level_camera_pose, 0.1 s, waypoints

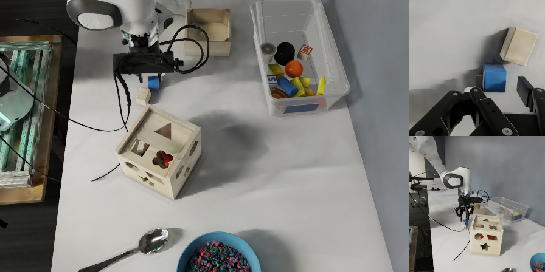R -146 843 612, 0 100 0, -100 0 -6, 47. Camera 884, 0 89 46, 100 0 0
R464711403500600500400500494047

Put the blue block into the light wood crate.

R465715403500600499400500493047
